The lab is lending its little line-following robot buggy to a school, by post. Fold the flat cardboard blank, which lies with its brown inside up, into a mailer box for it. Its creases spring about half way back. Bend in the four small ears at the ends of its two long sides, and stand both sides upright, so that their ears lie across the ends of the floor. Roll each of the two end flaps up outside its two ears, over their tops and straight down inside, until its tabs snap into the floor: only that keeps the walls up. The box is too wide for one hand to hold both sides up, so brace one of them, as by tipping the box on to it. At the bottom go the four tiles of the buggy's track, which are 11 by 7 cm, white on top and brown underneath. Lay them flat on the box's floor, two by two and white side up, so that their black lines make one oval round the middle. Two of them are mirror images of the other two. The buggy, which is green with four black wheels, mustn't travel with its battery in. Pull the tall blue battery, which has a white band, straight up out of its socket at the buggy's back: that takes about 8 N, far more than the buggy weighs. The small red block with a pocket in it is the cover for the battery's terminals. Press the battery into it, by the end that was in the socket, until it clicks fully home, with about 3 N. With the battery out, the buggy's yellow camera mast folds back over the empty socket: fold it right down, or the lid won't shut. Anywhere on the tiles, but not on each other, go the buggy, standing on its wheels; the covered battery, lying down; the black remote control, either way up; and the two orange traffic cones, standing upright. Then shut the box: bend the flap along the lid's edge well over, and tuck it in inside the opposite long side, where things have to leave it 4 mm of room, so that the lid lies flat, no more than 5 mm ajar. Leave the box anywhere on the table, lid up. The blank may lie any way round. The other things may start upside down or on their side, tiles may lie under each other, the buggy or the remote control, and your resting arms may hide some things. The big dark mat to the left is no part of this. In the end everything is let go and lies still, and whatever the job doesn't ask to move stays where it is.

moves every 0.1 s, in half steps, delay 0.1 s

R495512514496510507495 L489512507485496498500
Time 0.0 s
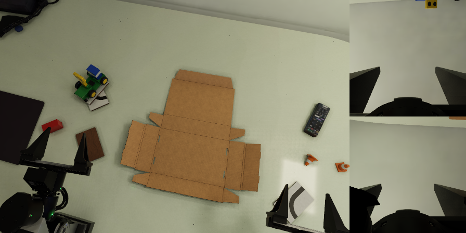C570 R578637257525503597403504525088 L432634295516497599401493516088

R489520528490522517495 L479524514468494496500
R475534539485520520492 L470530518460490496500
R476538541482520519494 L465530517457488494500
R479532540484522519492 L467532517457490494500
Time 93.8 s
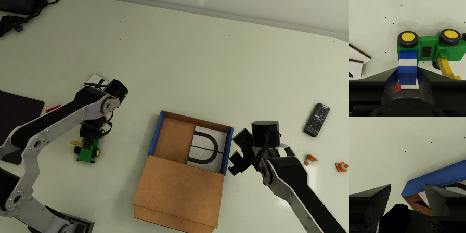C570 R556670291503589545423531445056 L429675309449586506483496402027

R553502474520532507495 L507488504
R553502474518534508500 L505490503
R553502474518534508500 L503494503
R552502476520532505500 L500496502
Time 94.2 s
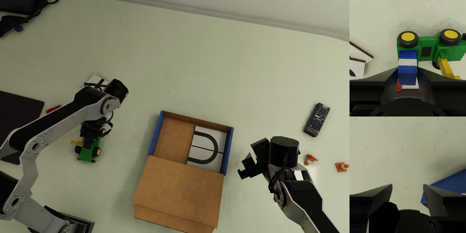C570 R566670287510582556411532469051 L429673309450586508482498402027

R551502474520532505500
R551502474520532507500
R553502474520532507500
R554502476520532507500
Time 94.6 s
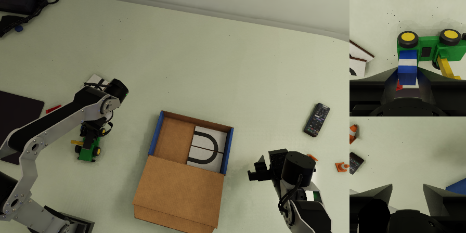C570 R576670283519574564405530494051 L429673309450586508482499402027

R551502474520532507500
R551504474520534507500
R551508474518534508500
R552514476518532508500
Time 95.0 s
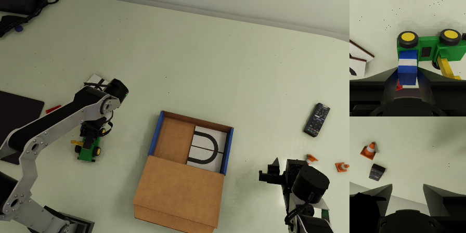C570 R586670279531566569405523520051 L429673309450586508482499402027

R552518476518532508500
R547528475518532508500
R543534475518532508500
R538540478516532506500
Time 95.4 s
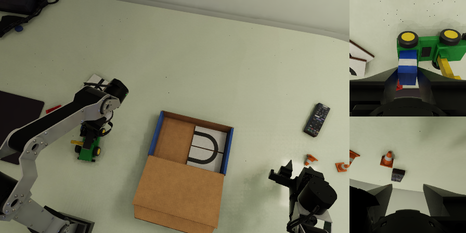C570 R596672276543556571411513544051 L429673309450586508482499402026

R532540481512528507500
R524532488508520506500
R521526495505514503500
R516520500505510503500
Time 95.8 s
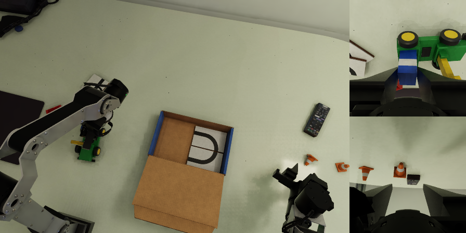C570 R602677274552552567419505559051 L429673309450586508482499402026

R515518502505508503500
R513514503504508501500
R513512503502508501500
R514510505502508501500
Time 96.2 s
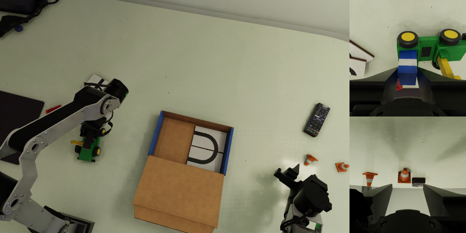C570 R604681273555551566423502563051 L429673309450586508482499402026

R514508507504508501500
R512508505504506501500
R507504504
R505500503
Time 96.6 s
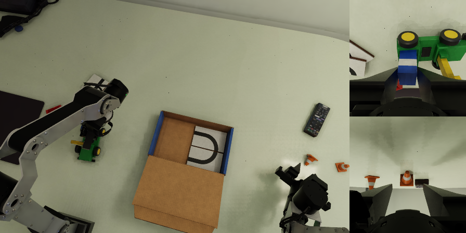C570 R606683274557550565425500566051 L429673309450586508482499402026

hold
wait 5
R514512515 L502516500
R526524530 L504532499
R530528538 L502536500
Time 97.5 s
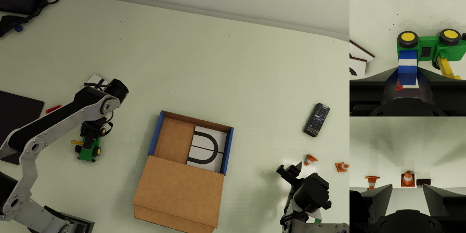C570 R608684276558550564426499567051 L430674309450586509482500402026

R528526536 L499534494
R522520528 L499524494
R516516523 L499516496
R508506515 L499512496498502500514
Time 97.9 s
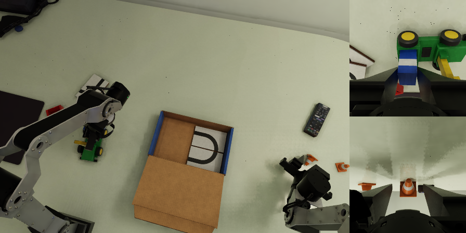C570 R613688282558550564426499568051 L430677309450586510482500402026

R502500508 L499512496498502500512
L499512496498500500509
L501510498
L501508498
